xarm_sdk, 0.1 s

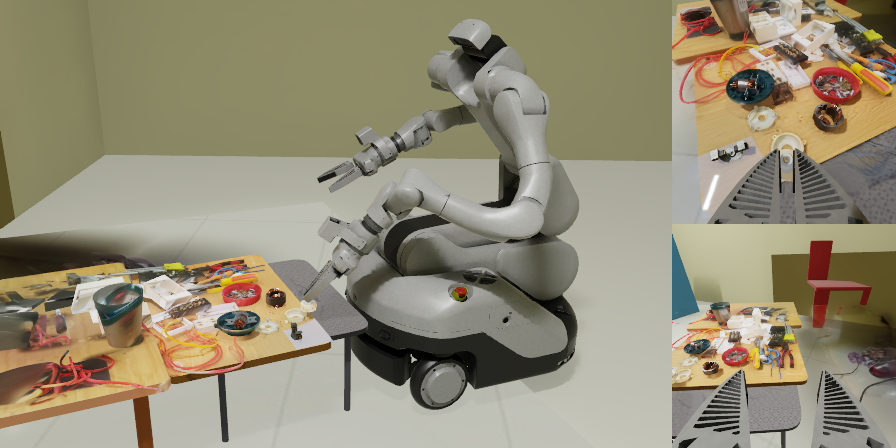R 336 -270 239, 91 0 -42, 0 -100 -1, 98. L 522 118 69, 60 -21 -77, -34 -94 0, 16. Camera 1018 1690 864, -32 -88 -34, -94 34 0
right.set_servo_cartesian([336.2, -270.2, 239.5, -178.8, -65.4, -1.1])
right.set_gripper_position(694)
left.set_servo_cartesian([522.2, 118.2, 69.1, -179.6, -39.6, -20.1])
left.set_gripper_position(115)

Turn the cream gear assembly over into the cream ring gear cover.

right.set_servo_cartesian([335.9, -270.1, 239.0, -178.9, -65.2, -1.0])
right.set_gripper_position(706)
left.set_servo_cartesian([530.8, 113.8, 67.8, -179.9, -39.6, -20.0])
left.set_gripper_position(2)
